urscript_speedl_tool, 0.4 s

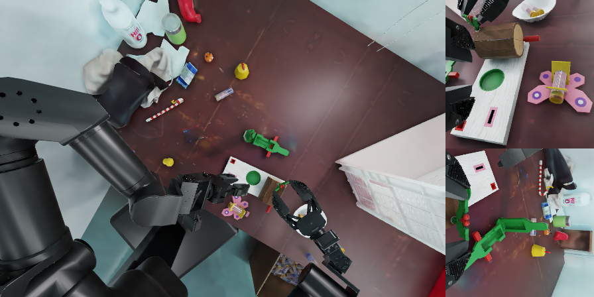R 203 660 -169, -50 48 72, 82 0 57, 55. L 57 669 -156, 64 77 -6, -71 62 34, 31. Camera 778, 0 100 -5, 100 0 0

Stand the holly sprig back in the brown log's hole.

speedl(in_tool([-0.001, -0.001, 0.000, 0.00, 0.01, -0.01]), a=5) # right
rq_move(42) # right
speedl(in_tool([-0.028, 0.017, -0.003, -0.03, -0.09, -0.36]), a=5) # left
rq_move(155) # left
